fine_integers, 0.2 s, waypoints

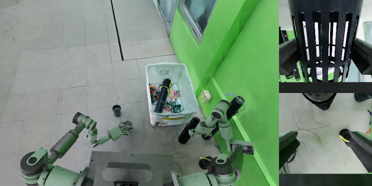R 332 -447 348, 0 1 -100, 0 -100 -1, 75. L 493 42 112, 62 -76 -20, 79 60 15, 65. Camera -100 -26 1482, 56 0 -83, 4 -100 3
33220,-44706,34793,-31275,37,-4,7540,49298,4222,11218,9020,15569,-5295,6527

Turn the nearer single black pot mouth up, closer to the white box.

33208,-44720,34782,-31268,40,-13,7540,49778,2038,13618,13261,12209,-762,6309
